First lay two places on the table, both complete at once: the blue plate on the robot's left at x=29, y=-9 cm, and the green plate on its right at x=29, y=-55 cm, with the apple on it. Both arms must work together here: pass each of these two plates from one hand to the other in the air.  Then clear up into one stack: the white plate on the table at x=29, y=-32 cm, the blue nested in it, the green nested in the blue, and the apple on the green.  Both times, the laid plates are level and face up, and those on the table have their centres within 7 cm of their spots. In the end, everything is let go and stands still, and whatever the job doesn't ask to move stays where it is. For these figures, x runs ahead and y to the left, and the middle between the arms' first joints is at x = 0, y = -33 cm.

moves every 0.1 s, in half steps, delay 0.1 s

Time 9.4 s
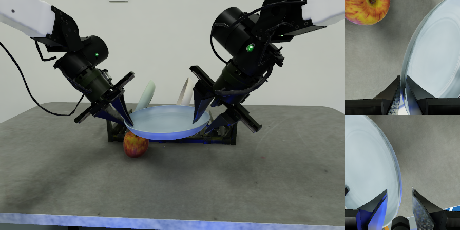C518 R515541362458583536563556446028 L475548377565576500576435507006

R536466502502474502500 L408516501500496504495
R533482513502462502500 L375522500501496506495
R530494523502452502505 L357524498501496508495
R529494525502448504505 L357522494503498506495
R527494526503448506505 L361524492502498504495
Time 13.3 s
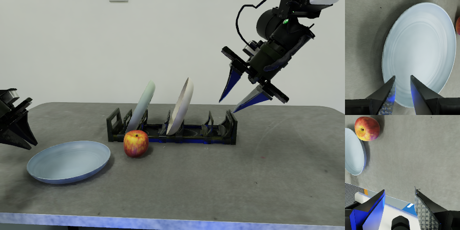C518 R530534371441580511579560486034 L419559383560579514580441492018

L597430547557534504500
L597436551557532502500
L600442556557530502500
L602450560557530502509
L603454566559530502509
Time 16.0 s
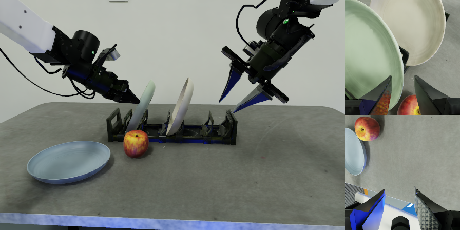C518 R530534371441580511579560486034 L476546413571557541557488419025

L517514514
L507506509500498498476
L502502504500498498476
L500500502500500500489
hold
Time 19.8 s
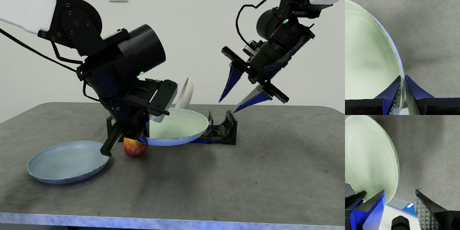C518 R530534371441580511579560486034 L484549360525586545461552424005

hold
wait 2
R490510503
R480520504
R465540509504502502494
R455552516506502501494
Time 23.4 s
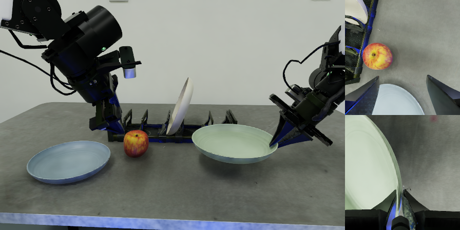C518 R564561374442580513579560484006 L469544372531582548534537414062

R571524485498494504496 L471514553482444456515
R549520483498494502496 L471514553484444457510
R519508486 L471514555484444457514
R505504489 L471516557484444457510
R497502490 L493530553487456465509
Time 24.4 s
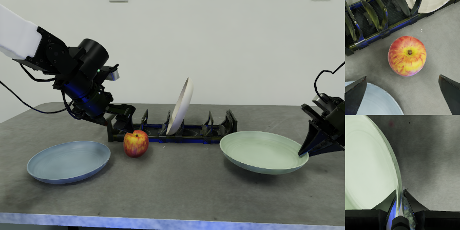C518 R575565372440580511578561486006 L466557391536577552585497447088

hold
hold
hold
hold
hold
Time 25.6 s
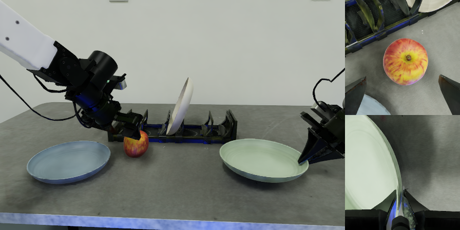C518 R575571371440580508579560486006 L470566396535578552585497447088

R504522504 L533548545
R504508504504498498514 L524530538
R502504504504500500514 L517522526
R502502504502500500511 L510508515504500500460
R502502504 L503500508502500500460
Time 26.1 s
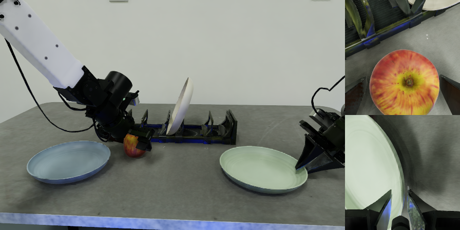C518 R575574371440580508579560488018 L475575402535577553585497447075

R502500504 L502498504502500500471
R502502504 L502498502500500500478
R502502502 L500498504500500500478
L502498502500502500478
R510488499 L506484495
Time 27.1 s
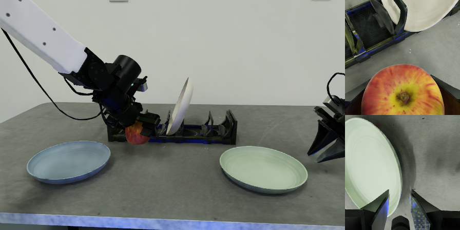C518 R585563372441580511579560488025 L485561399539575553583498444057

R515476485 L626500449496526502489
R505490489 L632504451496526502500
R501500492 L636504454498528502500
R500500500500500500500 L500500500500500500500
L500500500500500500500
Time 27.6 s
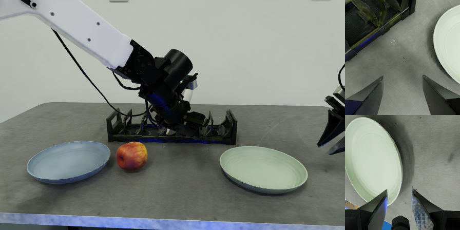C518 R586560370440580510579560488027 L511562388548577543570496429046

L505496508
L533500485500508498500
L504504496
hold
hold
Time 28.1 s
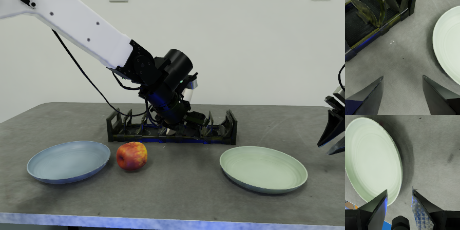C518 R586560371440580510579560488027 L511561390548576544571497429046

hold
L482500498491500509500
L467496493483500516500
L436492482469502531515
L413490470458504542515
L394490466451504549521
L389494459447504551513
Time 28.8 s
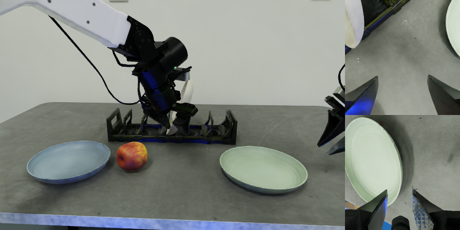C518 R586560371440580510579560488027 L498556389528592526572498431066

L389494457447504553518
L391490454447504551512
L410490461456504541511
L432490466465504532506
L466494477479504516500
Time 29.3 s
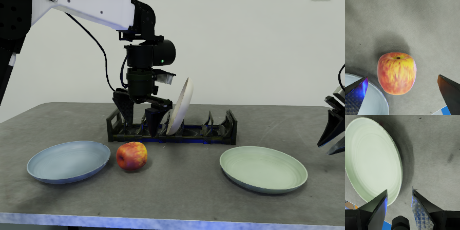C518 R586560371440580510579560488027 L477553383496600493572499431088

L482498484491502507500
L493496491
L495498492
L495498494
L495498494
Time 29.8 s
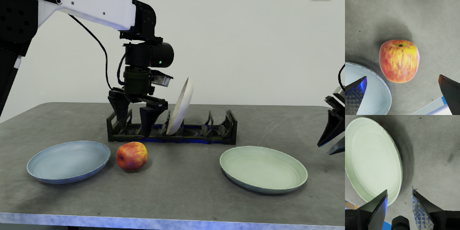C518 R586560371440580510579560488027 L476553382493599490572498431088

L497498494
L498498496
hold
hold
hold
hold
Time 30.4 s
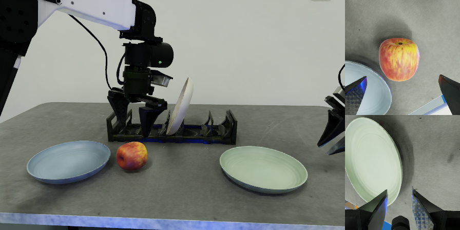C518 R586560371440580510579560488027 L475553382493599489572498431088

L500514502496502502500
L500528504495502507500
L496556504491502511500
L492572505489504513500
L490576503489504513500
L490572499491504511500
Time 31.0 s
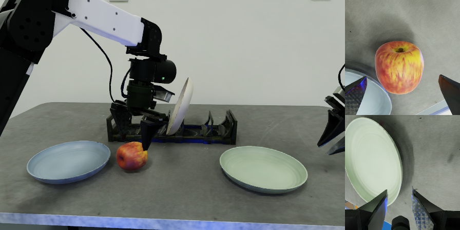C518 R586560371440580510579560488027 L475565382485597482571497429088

L491554495495504509500
L494538497497502506500
L496520500500502502460
L498510500500500502460
L498504502500500502471
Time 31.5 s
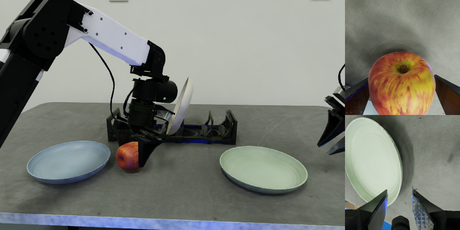C518 R586560371440580510579560488027 L473572381482596479570498428068

L498502502500500502478
L498504500500500502479
L498504500500500502479
L502490498504502498490
L506476497507502491490
L522452494514504481490
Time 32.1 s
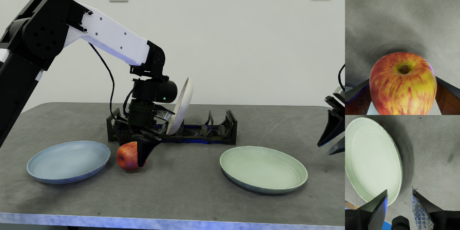C518 R586560371440580510579560488027 L473571381483597481569498428067

L536438494519506472490
L572450493526508459490
L600470494530510453490
L628486497535510446490
L641490498537510444490
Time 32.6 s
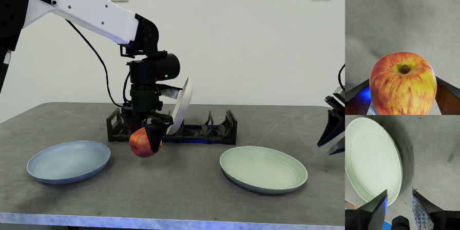C518 R586560371440580510579560488027 L488562378510599501563494422067

L647490502539508442490
L649486503538508440490
L649482505538508438490
L649478505540508438490
L647476506540508438490
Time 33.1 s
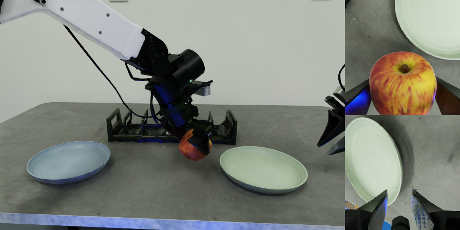C518 R586560371440580510579560488027 L520563377551583524552492415067

L647476504540508438490
L637476505538508440490
L629476501537506444490
L593490503526504459490
L563504504518502474490
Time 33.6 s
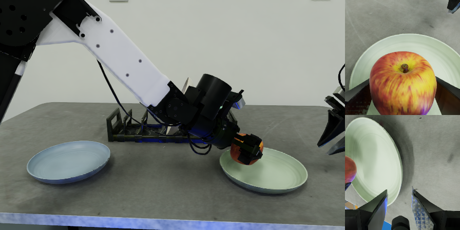C518 R586560371440580510579560488027 L548566376578550536544496410067

L537514506511500485490
L528522503507500489490
L522516500503500492490
L518508500503500494490
L512500501
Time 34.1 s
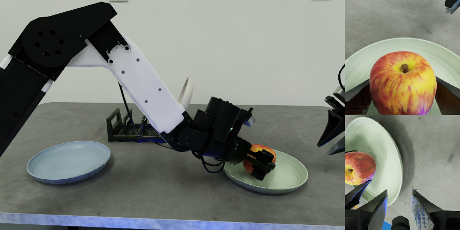C518 R586560371440580510579560488028 L553572377581545538544497410067

L506498499
hold
hold
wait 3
L502498500500500498522
L502498500500500498522
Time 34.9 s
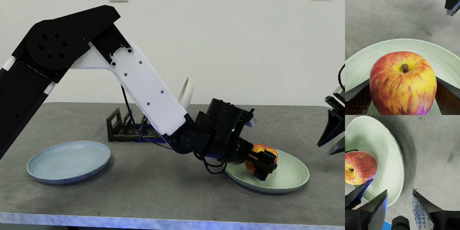C518 R586560371440580510579560488027 L554572377581544539544497410071

L502498500500500498517
hold
hold
hold
hold
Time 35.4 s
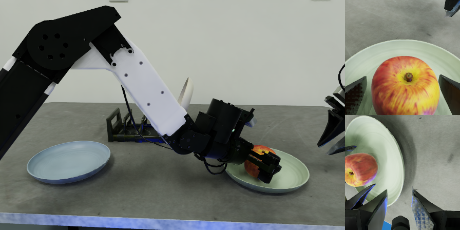C518 R586560371440580510579560488028 L554572377581543539544497410088

L485490491
L470480485
L448454479
L429436477
L410424505496496496493
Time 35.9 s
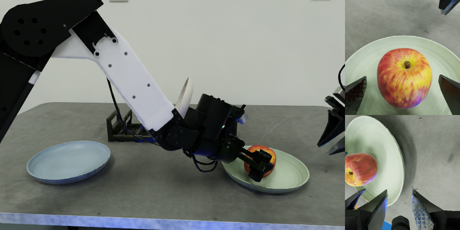C518 R586560371440580510579560488028 L545565372581544539544497410088

L399422536492492499493
L389424561488490501487
L388426565486490501491
L386430565484492502487
L386432565484492502491
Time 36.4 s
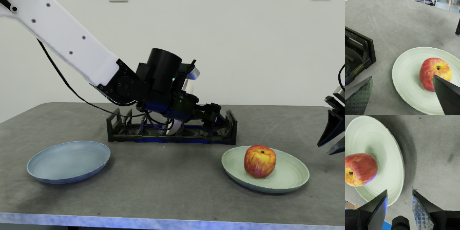C518 R586560371440580510579560488028 L519545386579544542551489415070

L391448575484492502476
L396460585486494501480
L421484572490496503478
L445496554492498503488
L476500522496502500494
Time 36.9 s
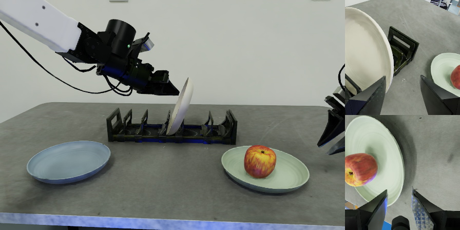C518 R586560371440580510579560488028 L498537404576549543557481420036

L491496507
L502494498
L500494500
L500494500
L500494500
L498494500
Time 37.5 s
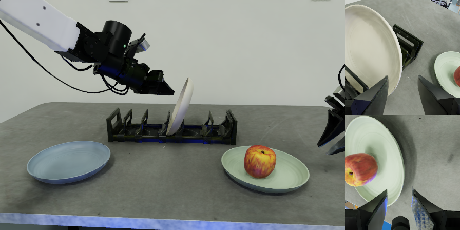C518 R586560371440580510579560488028 L497537405576549542557480420036

L498496500
hold
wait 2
L509508505
L519516512500500502500
L536530523500500504493
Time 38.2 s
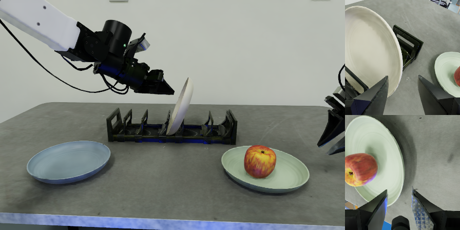C518 R586560371440580510579560488028 L498538406577549541556480420036

L547536532503498506493
L547536532502498504492
L543530530502498502495
L530518523
L522512516
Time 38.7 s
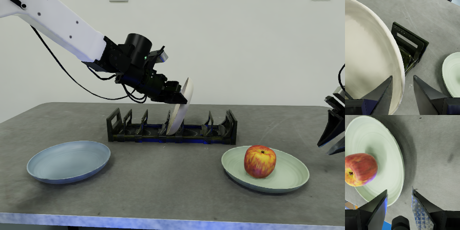C518 R586560371440580510579560488028 L508546412575552541556482419025

L511506509500496500476
L504502504500496500476
L500502502500498500489
hold
hold
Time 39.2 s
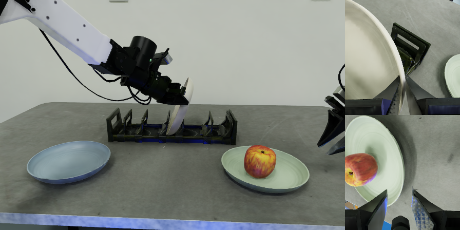C518 R586560371440580510579560488028 L509547413575551542557483420006

hold
L498492502500498496496
L498484502499498492496
L496466502500498484496
L494450503500500478496
L496438502501502474496
L498436500501502474496
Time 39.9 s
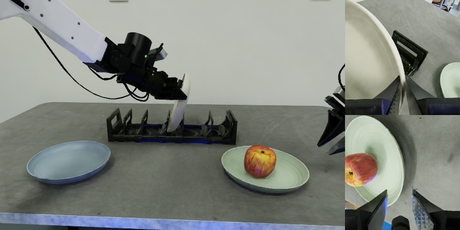C518 R586560371440580510579560488028 L508540413579544542556475421006

L506430497502502482496
L512424497501502490496
L518422480502502504496
L522432460502502516496
L516466422502502540496
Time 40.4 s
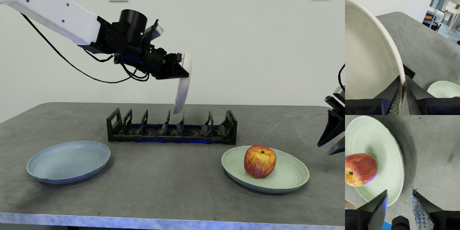C518 R586560371440580510579560488028 L511523410581540542554473420006

L508494397504500558496
L500514379505500568496
L496520380505500570496
L486540395505498572496
L477558406507498572496
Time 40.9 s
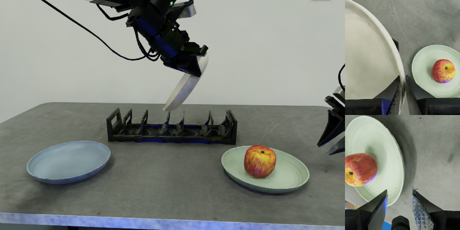C518 R586560371440580510579560488028 L514523383555572542558503419006

L463596425507498572496
L456614440507496570496
L451624451507496570496
L451626451507496570496
L451620453508498565496
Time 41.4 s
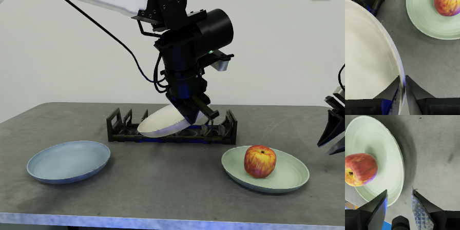C518 R586560371440580510579560488028 L507549367509589544546536419006

L449614455508498563496
L459588468508496545496
L468568481507496527496
L481548494507498511496
L492542499507500505496
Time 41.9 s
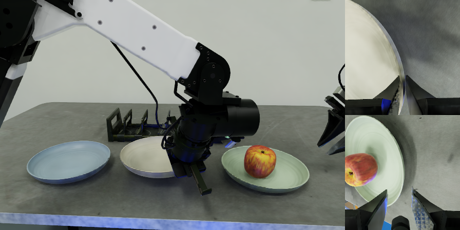C518 R586560371440580510579560488028 L500571359482587546534549420006

L496530500504500504496
L496520500
L492508503
L492502501
L492502501
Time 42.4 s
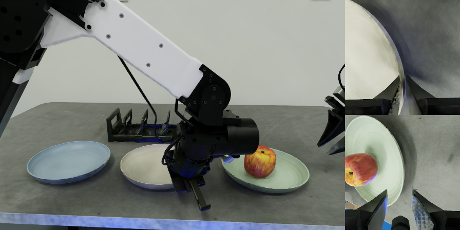C518 R586560371440580510579560488028 L500575358482586547533551420006

L492500501
L492500501
L492500501
L494500499
L496500500
L496500500
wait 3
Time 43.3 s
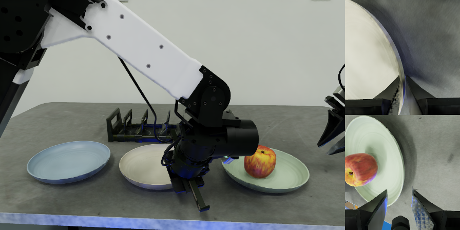C518 R586560371440580510579560488028 L499576358481586547533551421006

L500500500502500500514
L500500500502500500514
L500500500500500500511
hold
hold
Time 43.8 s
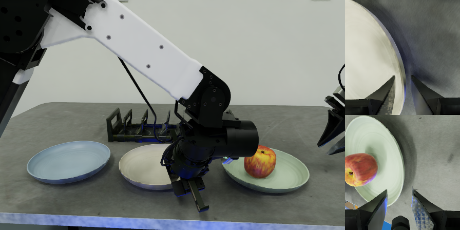C518 R586560371440580510579560488028 L499575359481585549533552421019

hold
hold
L505486491
L508472483
L501452472
L490438463
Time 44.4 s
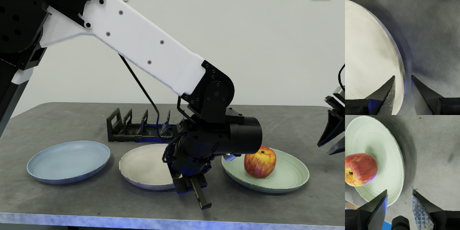C518 R586560371440580510579560488028 L500571356481586548533552421019

L447448475
L408468489
L382482504500498500505
L382486508500500498505
L380488508500502496505
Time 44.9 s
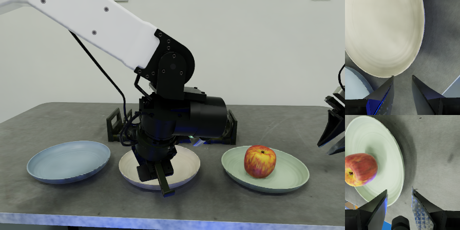C518 R586560371440580510579560488028 L478563353480586547534551421023

L378488508
L380488510
L380488510
L408490507
L436492504
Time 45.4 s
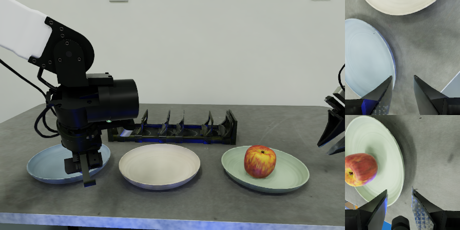C518 R586560371440580510579560488028 L450560354481586547535550421025

L470496503
L488498503
hold
hold
L502498502
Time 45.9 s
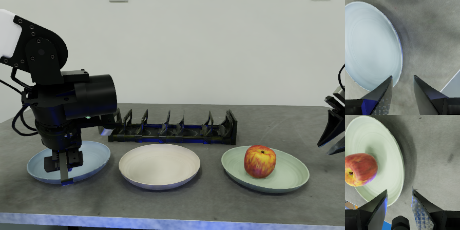C518 R586560371440580510579560488028 L445560355481586547534550421025

L502498502
hold
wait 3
L499510508
L497522514
L495542527
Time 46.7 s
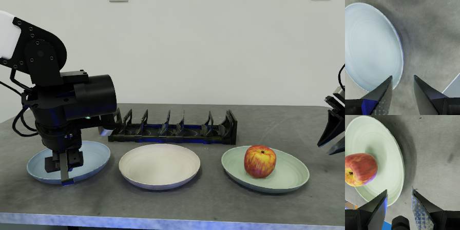C518 R586560371440580510579560488028 L445561356482586547534551421025

L496558537
L498556536498500498496
L499548532
L500534522
L501524514
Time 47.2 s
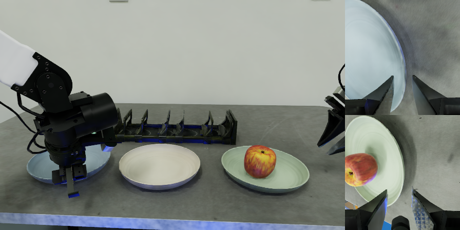C518 R586560371440580510579560488028 L443573363480586547534551421022

L505512506500502498479
L504508502500502498479
L504504500498502498491
hold
hold
